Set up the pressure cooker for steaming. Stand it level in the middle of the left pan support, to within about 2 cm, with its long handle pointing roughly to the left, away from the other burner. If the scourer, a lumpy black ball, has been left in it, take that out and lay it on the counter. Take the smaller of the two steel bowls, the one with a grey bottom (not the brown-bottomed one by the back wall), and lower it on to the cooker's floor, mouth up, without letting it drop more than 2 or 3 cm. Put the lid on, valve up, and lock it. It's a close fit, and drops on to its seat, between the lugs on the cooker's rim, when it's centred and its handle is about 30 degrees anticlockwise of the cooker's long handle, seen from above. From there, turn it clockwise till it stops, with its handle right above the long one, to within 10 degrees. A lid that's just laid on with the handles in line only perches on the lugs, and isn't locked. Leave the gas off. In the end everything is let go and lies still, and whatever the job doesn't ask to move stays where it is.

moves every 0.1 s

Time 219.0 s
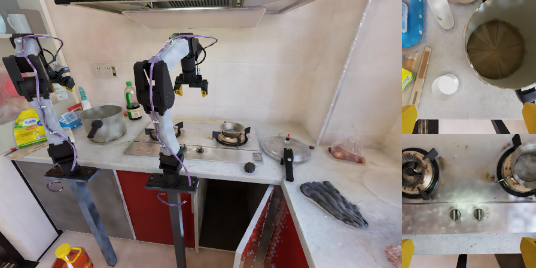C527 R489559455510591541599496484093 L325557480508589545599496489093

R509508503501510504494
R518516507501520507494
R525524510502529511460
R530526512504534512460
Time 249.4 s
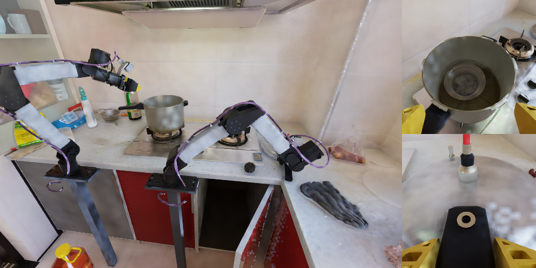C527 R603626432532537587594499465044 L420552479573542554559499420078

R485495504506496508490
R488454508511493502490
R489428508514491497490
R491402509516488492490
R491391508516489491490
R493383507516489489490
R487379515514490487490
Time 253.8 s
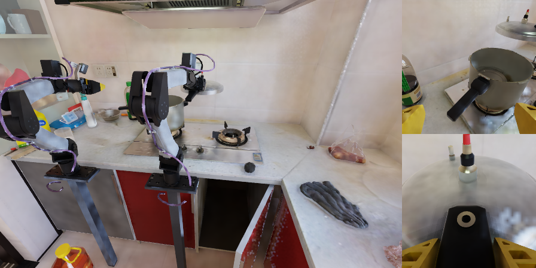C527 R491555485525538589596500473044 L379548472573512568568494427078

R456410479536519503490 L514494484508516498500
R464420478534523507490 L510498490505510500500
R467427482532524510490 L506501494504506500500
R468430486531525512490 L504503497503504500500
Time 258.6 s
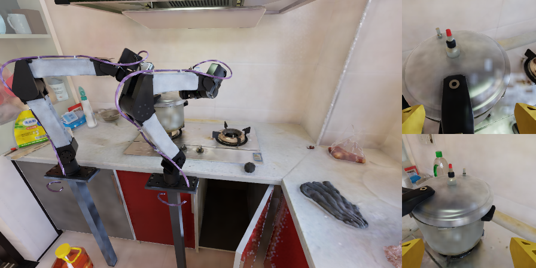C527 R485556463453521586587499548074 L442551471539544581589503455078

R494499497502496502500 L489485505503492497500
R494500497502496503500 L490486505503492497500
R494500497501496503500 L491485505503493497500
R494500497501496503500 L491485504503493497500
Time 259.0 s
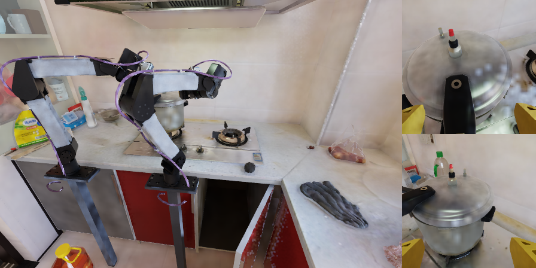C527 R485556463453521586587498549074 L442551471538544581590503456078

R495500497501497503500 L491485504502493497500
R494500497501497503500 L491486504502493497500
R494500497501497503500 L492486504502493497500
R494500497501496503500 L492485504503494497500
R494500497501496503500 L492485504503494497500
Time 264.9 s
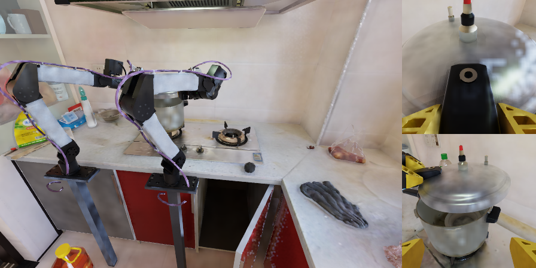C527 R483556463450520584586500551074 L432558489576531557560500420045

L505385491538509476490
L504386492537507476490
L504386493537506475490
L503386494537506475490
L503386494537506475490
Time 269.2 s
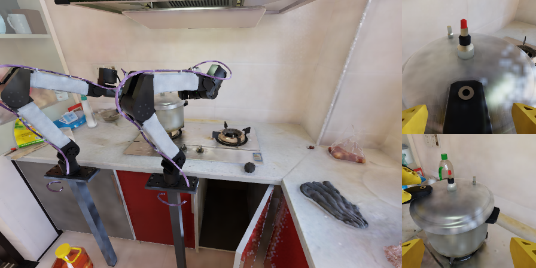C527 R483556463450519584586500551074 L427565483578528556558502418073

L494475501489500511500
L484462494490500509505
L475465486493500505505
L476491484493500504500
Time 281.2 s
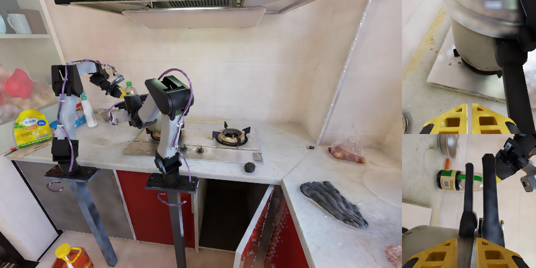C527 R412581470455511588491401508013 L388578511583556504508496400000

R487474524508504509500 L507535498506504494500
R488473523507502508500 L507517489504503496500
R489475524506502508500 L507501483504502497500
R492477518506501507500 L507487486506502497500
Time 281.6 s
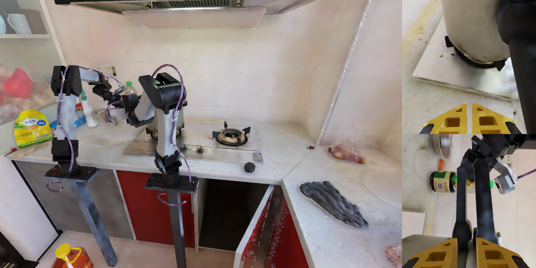C527 R408580475455508589493400505013 L389589508583555502507493400000

R496480513505501506500 L507483490506502497500
R499482509504501505500 L507486495505502497500
R499482508504501505500 L507491495503502497500
R499482508504501505500 L507492494502502497500
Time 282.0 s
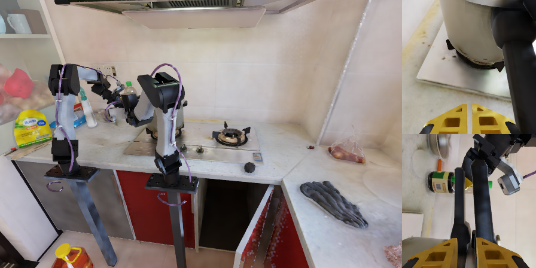C527 R407579476456507589493400505013 L389587508583555504507497400000

R499482508504501505500 L507492494501502497500
R499482508504501505500 L507491494501502497500
R499482508504501505500 L507491494501502497500
R499484507504500505500 L507491493501502497500
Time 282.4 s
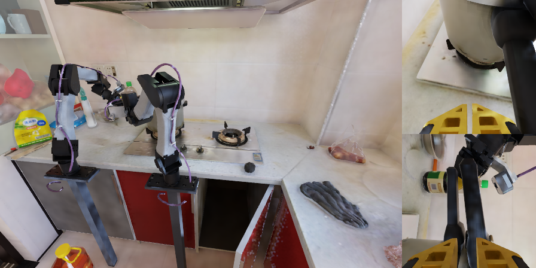C527 R407576477456504590496400503013 L389587508583555504507497400000

R500491504502500503500 L507491494501502497500
R499497502 L507491494501502497500
L507491494501502497500
L507491494501502497500
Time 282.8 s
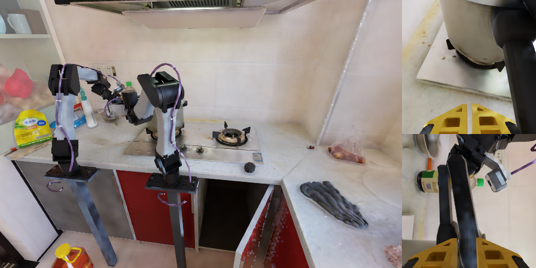C527 R407575478457502590498400501013 L389587508583555504507497400000

L507491494501502497500
L506491494501502497500
L505492494501501497500
L503495495
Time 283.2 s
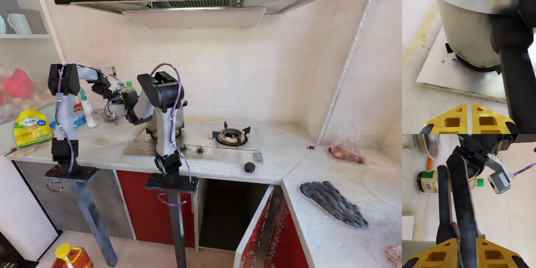C527 R407575478457502590498400501013 L390586507584554504506498400000

L502497496
L502498498
L502498499
L502498499
L502498499
L502498499
L502498499
L501498499
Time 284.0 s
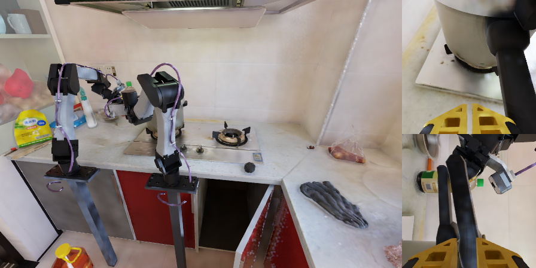C527 R407575478457502590498400501013 L390585506584554504506498400000

hold
hold
hold
hold
R498501507500500500495 L500500495499501499500
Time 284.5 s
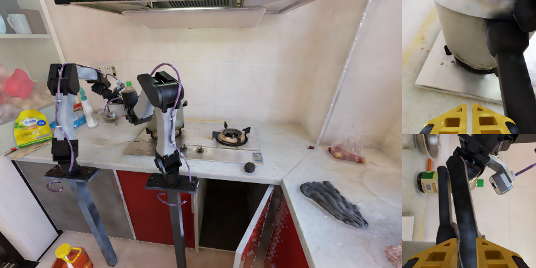C527 R407575478456502590498400501011 L390585506585553504505498400000

R495501514501500500495 L501500491498502499500
R495502520 L501500490497501499500
R494500520501501500500 L501499490496501499500
R495496519 L501499490495501499500
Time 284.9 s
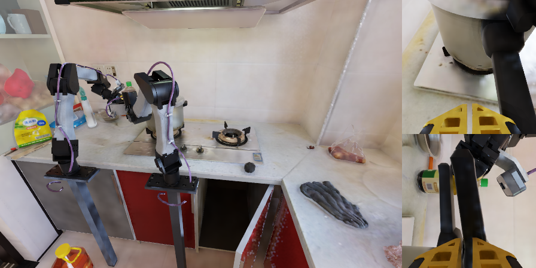C527 R405577484457504590497400503006 L391585505585552503504499400000

R495494519502501501500 L501500490494501499500
R497495520 L502500489493500499500
R498497521 L501500489493500500500
R499499521501502499500 L501500489492500500500
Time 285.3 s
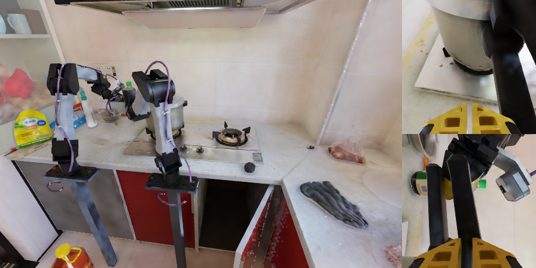C527 R403576490457502590498400502006 L391585505585552503504500400000

R499501521 L501500489492500500500
R500504522500502498500 L501500489492500500500
R502507522499502497500 L501500489492500500500
R503508516498502497500 L501500489492500500500
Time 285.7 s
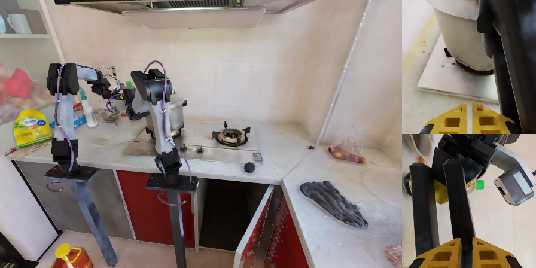C527 R402575495457501590499400501006 L390585506585552505504502400000

R504508513498502496500 L502501486491500500500
R505508511498503496500 L503501484489500500500
R506508511498503497500 L503501483488500500500
R506508510499503497500 L503501482488501500500
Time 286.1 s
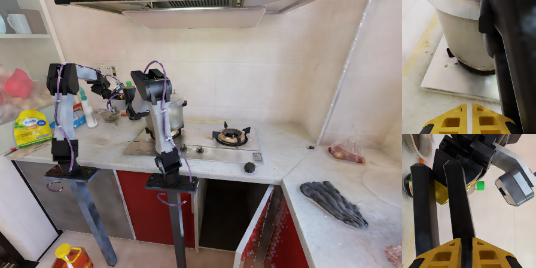C527 R401575495456501590499400501006 L390585507585552506504504400000

R506508510499503497500 L503501482488501500500
R506508510499503497500 L503501482488500500500
R506508510499503497500 L503501482488500500500
R506508510499503497500 L503501482488500500500
R506508510499503497500 L503501482488501500500
R506508510499504497500 L503501482488501500500
R506508510498504497500 L503501482488501500500
R510507488499503497500 L501502493488500500500
R514507467499503497500 L499504504488500500500
R517509459498502497500 L499496508486499500500
R519503459499502497500 L499495512486498500500
R520494457500502499517 L499483508487497499500
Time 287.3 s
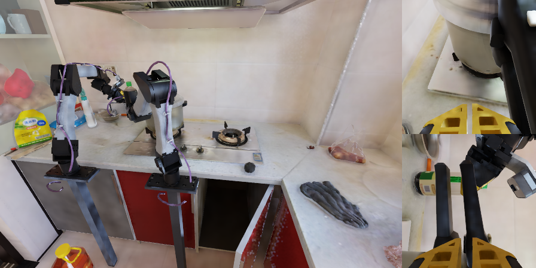C527 R405576486455503589498400502009 L390578511585552505504503400000

R527497452499502498517 L500469504488496499500
R531495442499502499540 L501460495490491503514
R533489439500502499540 L502459485490487507514
R524495457499503499537 L503466467487479512540
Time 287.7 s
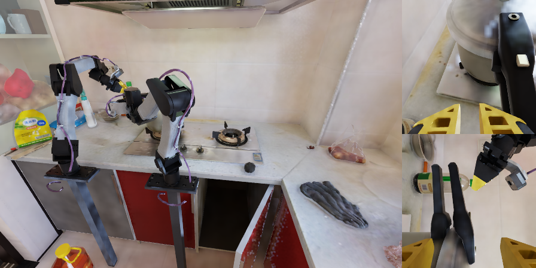C527 R412567469453497588502400498062 L391565510584553510511501401020

R517507478497504497518 L501461454488473517531
R510522494495505494507 L500458448491470520540
R507528497494504493500 L499458454494468520531
R507524496495503494500 L495481479494474515519
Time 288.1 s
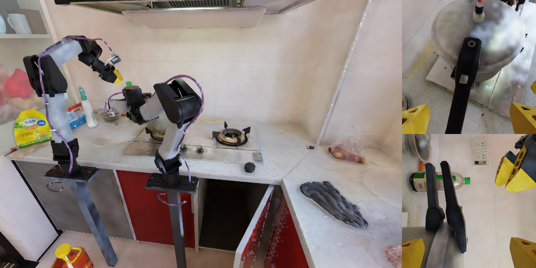C527 R414565466454496589503400497074 L396547491574564521527500404070

R506522496495503495500 L490504501492480511500
R506522496496503495500 L487519517492485508500
R506520496496503496500 L488522519493489507500
R506519496496503496500 L490519518494492506500
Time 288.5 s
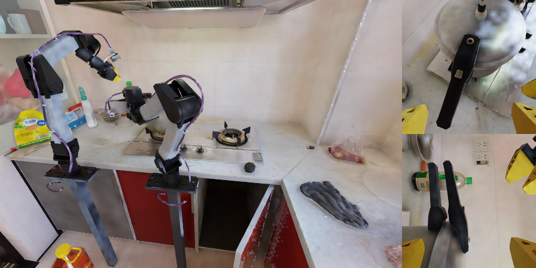C527 R414566466454498589502400498074 L396544487568568527538499408073

R506519496497503496500 L491517517495493505500
R506519496497503496500 L492516517496494505500
R506518496497503496500 L492515517496494504500
R505517496497503496500 L492515517496494504500
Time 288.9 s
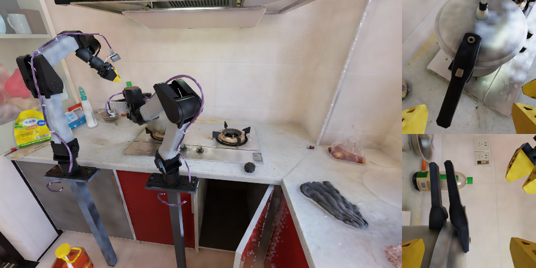C527 R414567466455498589501400498074 L395545487567569528539499408073

R505517496497503496500 L492515517496494504500
R505517496497503496500 L492515517496494504500
R505517496497502496500 L492515517496494504500
R505517496497502496500 L493515517497494504500
R504515497497502497500 L493515516497495504500
R504512497498502497500 L492515517497495505500
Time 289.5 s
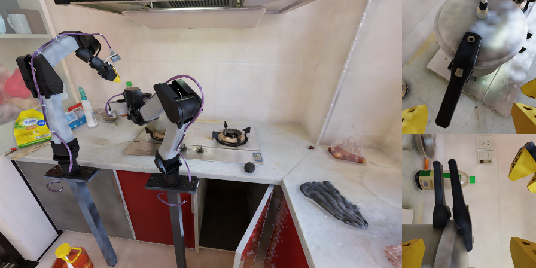C527 R415568466455499589500400499074 L395545487567569527539498408073

R504511497498502497500 L492514517497495504500
R504511497498502497500 L492514517497495504500
R503511497498502497500 L492514517497495504500
R503511497498501498500 L493514516497495504500
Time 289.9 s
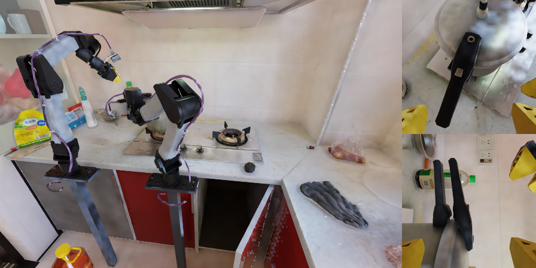C527 R415568466455500590500400500074 L395545487567569527539498408073

R503511497498501498500 L493514516497495504500
R503511497498501498500 L494512515498495504500
R503511497498501498500 L494509513499496504500
R503511497498501498500 L495508512499496503500
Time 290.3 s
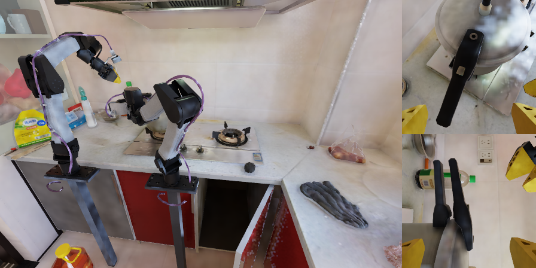C527 R415569466455500590500400500074 L395546488566570527540497408073

R503511497498501498500 L495508512499496503500
R503508497 L495508512499496503500
R502504498 L495508512499496503500
R502501499 L495508512499496503500
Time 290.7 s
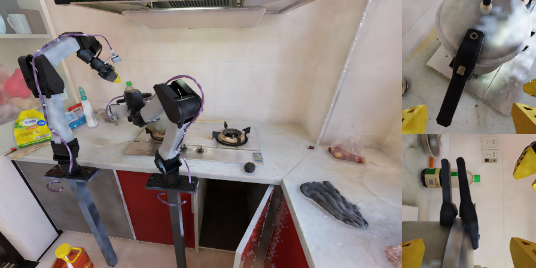C527 R415571466456502590498400501074 L395547488566570527540497409073

R502499499 L495508512499496503500
R502499499 L494507512499496503500
R502499499 L495506511499497502500
R502499499 L497503509
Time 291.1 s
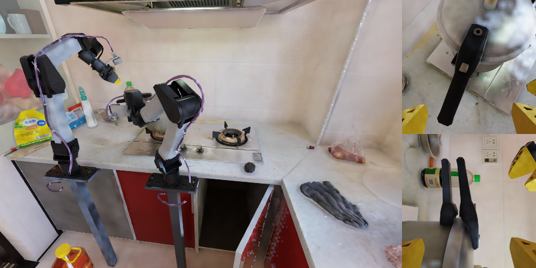C527 R415571466456502590498400502074 L394549490564572526542496409073

R502499499 L498499506
R501499499 L498498505
R501498499 L498498505
R501497499 L498498505
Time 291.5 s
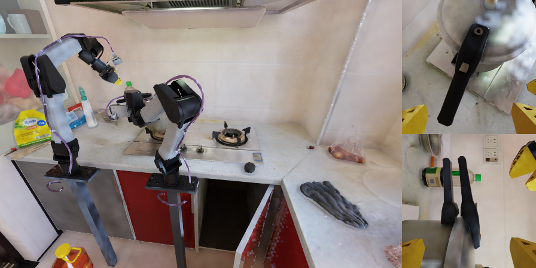C527 R416572465456503590498400502074 L394549490564572526542496409073

R501497499 L498498505
R500497499 L499498505
R500498499 L499498505
R500498499 L498498505
R500498499 L498498505
R500498499 L499498505
R500498499 L498498505
R500497499 L498498505
R500497500 L499498505
L499498505
L498498505
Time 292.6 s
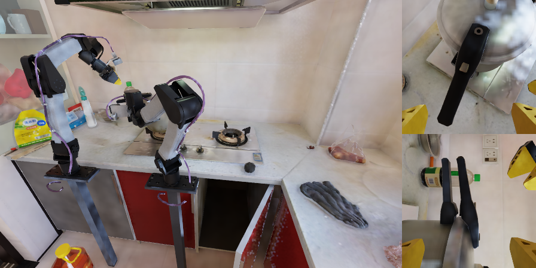C527 R416571465456502590498400502074 L394549490564572526542496409073

done
